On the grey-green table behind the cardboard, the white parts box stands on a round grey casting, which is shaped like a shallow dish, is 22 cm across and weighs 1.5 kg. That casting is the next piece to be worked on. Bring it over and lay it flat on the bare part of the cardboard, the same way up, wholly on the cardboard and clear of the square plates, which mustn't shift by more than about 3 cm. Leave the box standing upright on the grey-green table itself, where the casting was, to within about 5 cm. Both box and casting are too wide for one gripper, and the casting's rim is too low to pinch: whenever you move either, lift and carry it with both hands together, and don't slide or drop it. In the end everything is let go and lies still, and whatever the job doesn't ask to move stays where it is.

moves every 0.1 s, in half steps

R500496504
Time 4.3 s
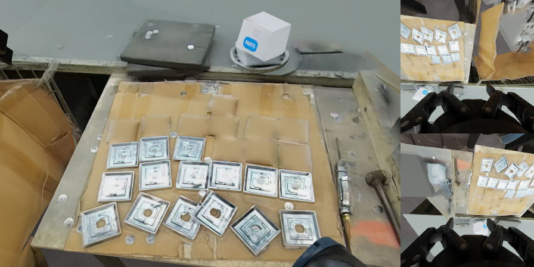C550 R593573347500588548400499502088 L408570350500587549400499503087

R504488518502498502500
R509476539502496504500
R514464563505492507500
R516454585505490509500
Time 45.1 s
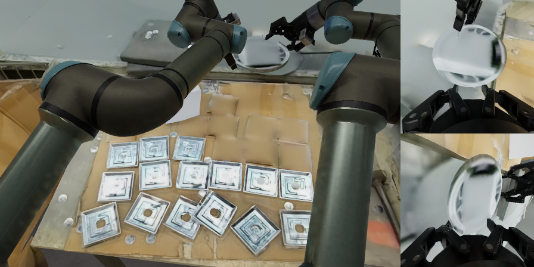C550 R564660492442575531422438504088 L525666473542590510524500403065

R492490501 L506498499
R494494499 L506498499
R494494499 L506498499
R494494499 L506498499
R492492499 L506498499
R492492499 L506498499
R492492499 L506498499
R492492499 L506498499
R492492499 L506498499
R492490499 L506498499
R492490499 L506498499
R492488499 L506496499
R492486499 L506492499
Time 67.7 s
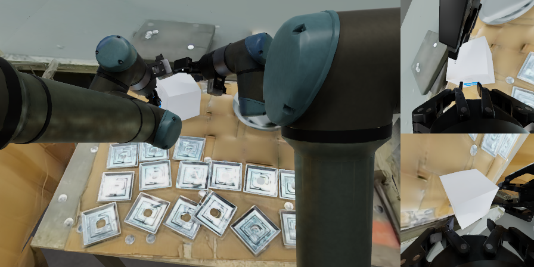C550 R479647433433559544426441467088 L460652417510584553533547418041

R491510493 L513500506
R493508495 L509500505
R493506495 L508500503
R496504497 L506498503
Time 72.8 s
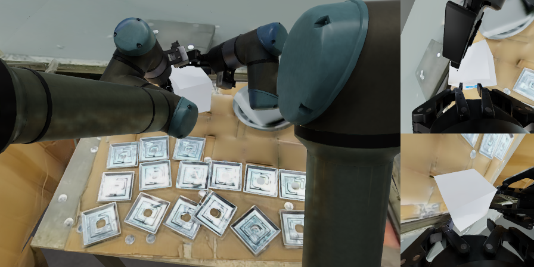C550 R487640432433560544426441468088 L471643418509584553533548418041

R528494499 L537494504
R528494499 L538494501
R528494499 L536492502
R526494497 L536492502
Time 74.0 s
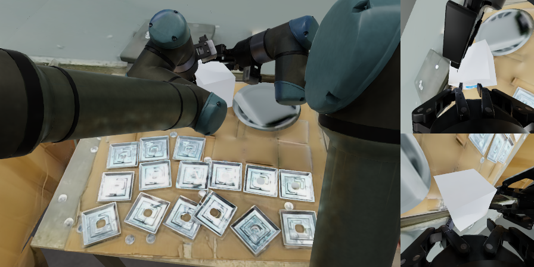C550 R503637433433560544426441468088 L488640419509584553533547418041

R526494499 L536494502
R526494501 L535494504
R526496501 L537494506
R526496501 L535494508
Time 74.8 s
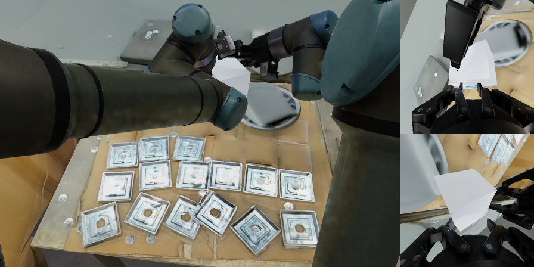C550 R515635435433560544426441468088 L500638421509584553533547418041

R523494509 L534494514
R524494511 L534494514
R522496511 L532496516
R524498513 L534496516
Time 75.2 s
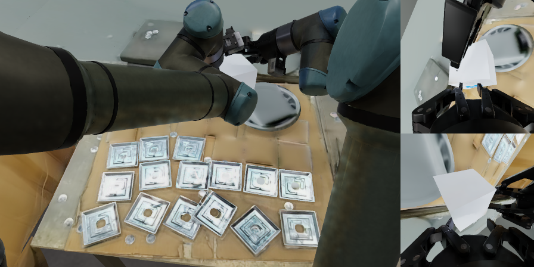C550 R520634437433560544426441468088 L505638423509584553533548418041

R522500515 L532496518
R520502518 L532496518
R520502518 L531496520
R520504518 L531498522
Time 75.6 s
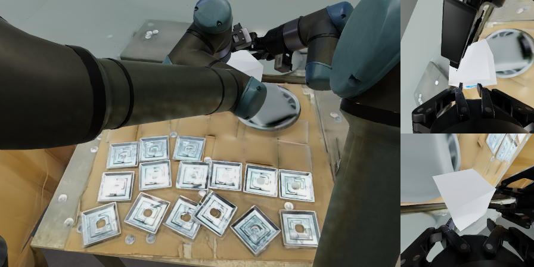C550 R525633441433560544426441468088 L510637427509584553533548418041

R519504520 L529498523
R517504522 L527498525
R515504522 L525498525
R515504522 L525498525
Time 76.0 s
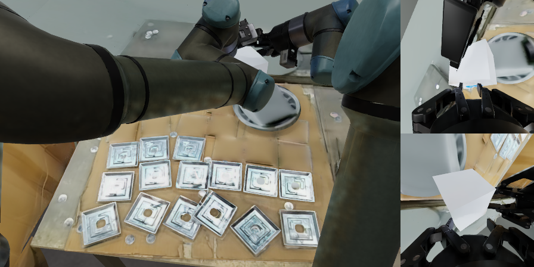C550 R529633445433560544426441468088 L514637431509584553533548418041

R513504523 L523498525
R513504523 L523498527
R511506525 L521500528
R509506525 L520500530
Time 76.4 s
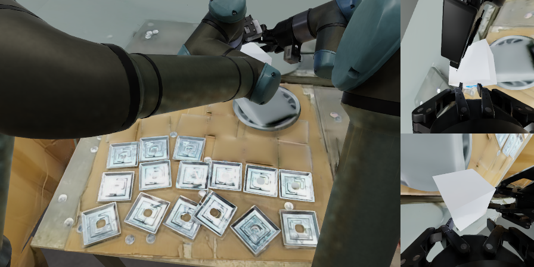C550 R533633450433560545426442468088 L517637436509584553533548418041

R509506527 L520500530
R511506527 L520500530
R509506527 L521500528
R509506525 L519500528
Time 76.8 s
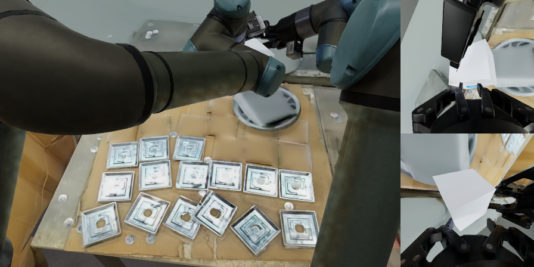C550 R536633456433560544426441468088 L520637442509584553533548418041

R511506525 L520500530
R509506525 L519500528
R509506525 L519500528
R509506525 L519500528
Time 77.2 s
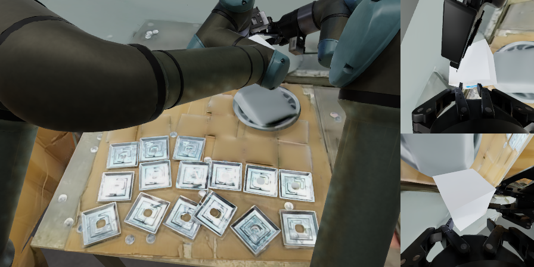C550 R539633461433560544426441468088 L523637447509584553533548418041

R511506525 L520500530
R509506527 L520500530
R509506527 L520500530
R509506527 L520502530
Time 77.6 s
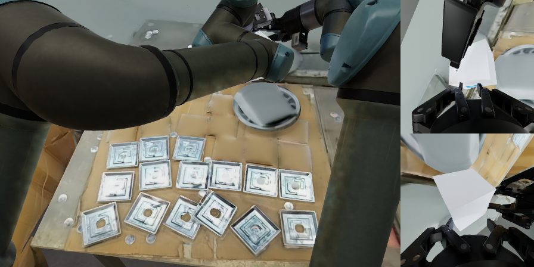C550 R542633466433560544426441467088 L526637452509584553533548418041

R509506525 L521502528
R509508525 L519500526
R509508525 L519500526
R509508525 L519500528
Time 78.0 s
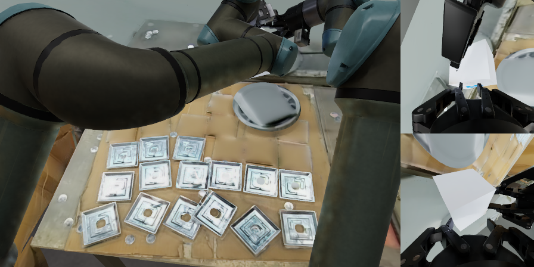C550 R544633471433560544426441467088 L529637457509584553533548418041

R509506527 L520502530
R509506527 L520502530
R509506527 L520502530
R509506525 L519502528
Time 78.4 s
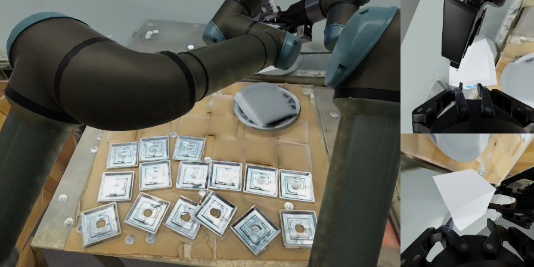C550 R547633476433560544426441468088 L532637463509584553533548418041

R509506525 L519500528
R509508525 L519500526
R509508525 L519502528
R509508525 L519502528
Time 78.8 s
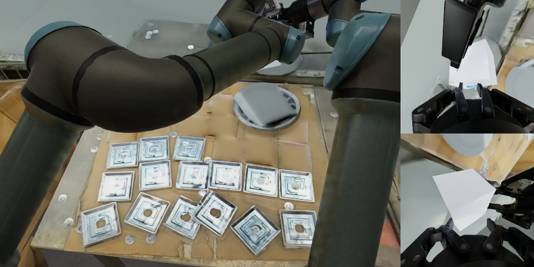C550 R550633481433560544426441467088 L535637468509584553533548418041

R509510525 L519504528
R509512525 L519504528
R507514523 L519508526
R507514521 L517510524
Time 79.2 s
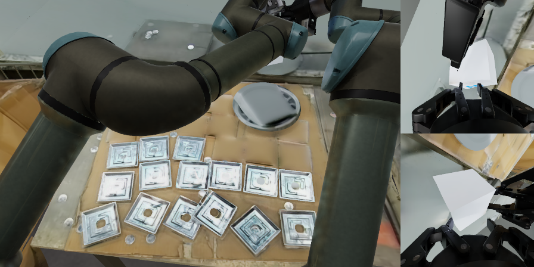C550 R553634486433560545426442467088 L537638472509584553533548418041

R502520518 L514514518
R502522516 L514516516
R499526510 L511518511
R499526506 L509520509
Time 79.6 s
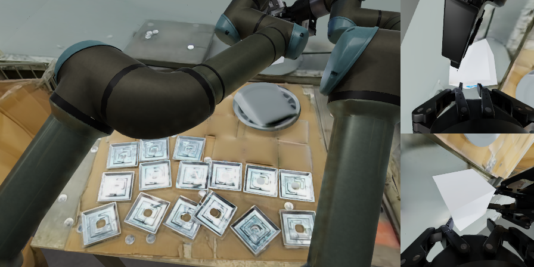C550 R554637489433560544426441468088 L539641475509584553533548418041

R494524501 L506518503
R494520501 L506514501
R494516499 L506512499
R494518497 L504514500
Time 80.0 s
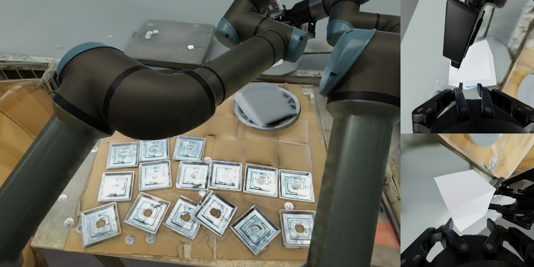C550 R555639489433560544426441468088 L539643476509584553533548418041

R494514497 L504512500
R492514497 L504514498
R494512501 L500514496
R498512502 L495514493
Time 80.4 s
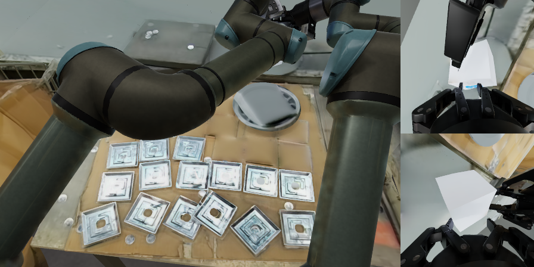C550 R555640489433560544426441468088 L539643476510584553533548419041

R505504505 L489506489
R513496508 L482496488
R519488510 L480480488
R521484508 L481472490
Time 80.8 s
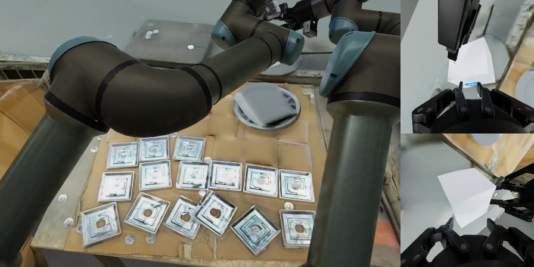C550 R557638491433559544426441467088 L537642474510584553533548418041

R516480502 L487470490
R514478498 L489472489
R511474493 L490472485500500502511
R509470491 L492472483500500502511
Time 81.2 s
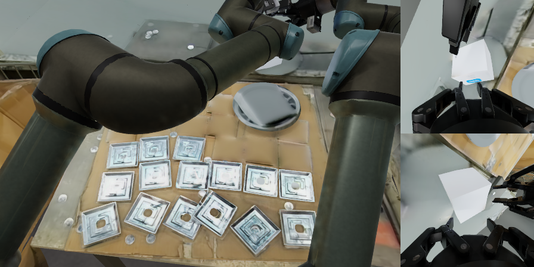C550 R558634490433560544426441467088 L535637471510584553533548418046

R507472489 L494470483500498502540
R506472487 L496472482500498500530
R506472487 L494472483500500500529
R506472485 L496472482500500500516
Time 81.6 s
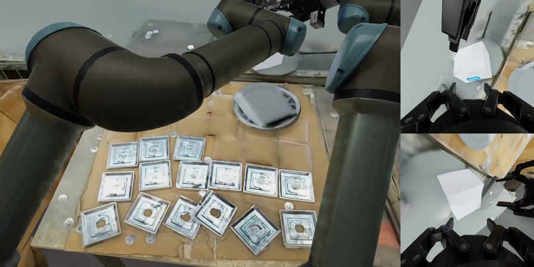C550 R559629488433560544426441467088 L534632469509584553533548419079

R506472487 L496470482
R506472487 L498470480
R506472487 L494472481
R506474487 L496472482
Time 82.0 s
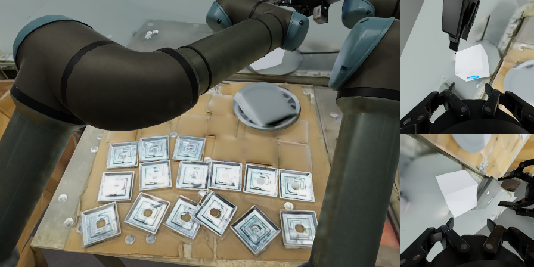C550 R559624486433560544426441467088 L534627465509584553533548419081

R506476487 L496476484498500500506
R507478489 L496476486498500500506
R505486493 L497486490500500500506
R506494497 L500492496
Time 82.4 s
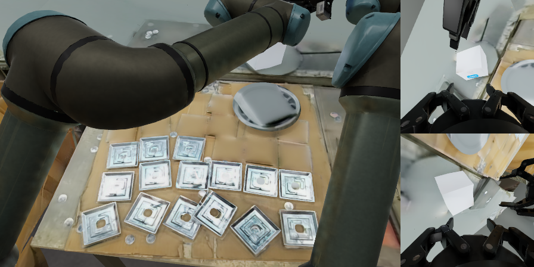C550 R559620484433560544426441467088 L533623463509584553533547419087

R504500500
R504500500
hold
hold
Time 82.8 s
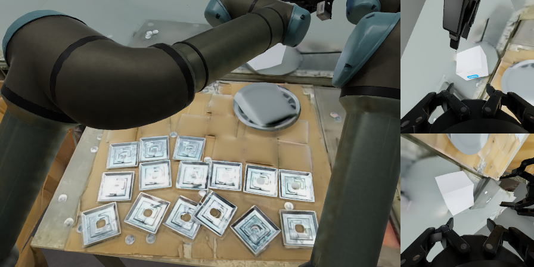C550 R560620484433560544426441467088 L533623463510584553533548419087

hold
hold
hold
hold
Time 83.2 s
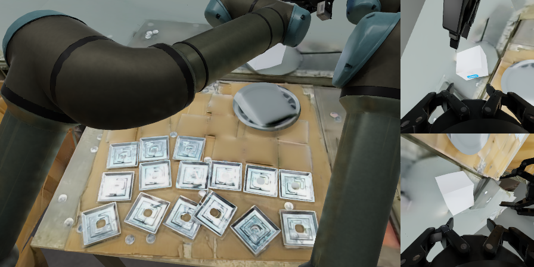C550 R560620484433560544426441468088 L533623463509584553533548419087

hold
hold
hold
hold
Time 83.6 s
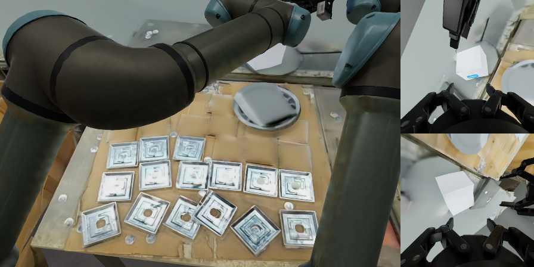C550 R560620484433560544426441468088 L533623463509584553533548419087

hold
hold
hold
hold
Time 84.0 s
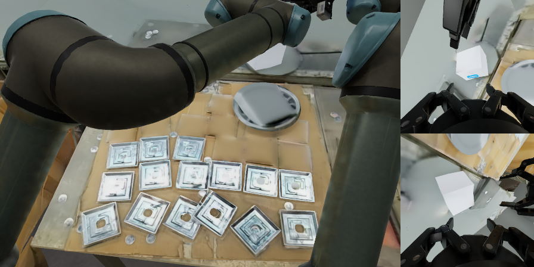C550 R560620484433560544426441468088 L533623463509584553533548419087

done
